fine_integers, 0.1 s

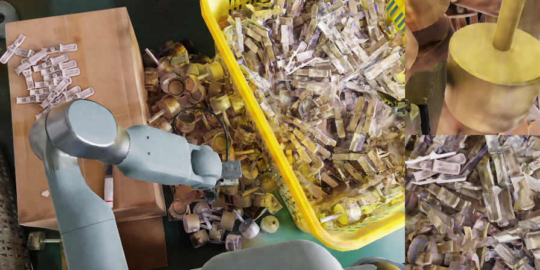R 421 -448 192, 75 32 -57, 40 -92 2, 101. L 303 -4 -149, 0 -10 -99, -100 7 -1, 58. Camera 108 60 1105, 27 -5 -96, -18 -98 0
42071,-44751,19226,-25875,-5505,-13505,10140,30271,-390,-14900,20919,-22420,1154,5754

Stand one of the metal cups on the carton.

42071,-44751,19226,-25875,-5505,-13505,10140,29810,-530,-9453,20642,-22318,1367,1628
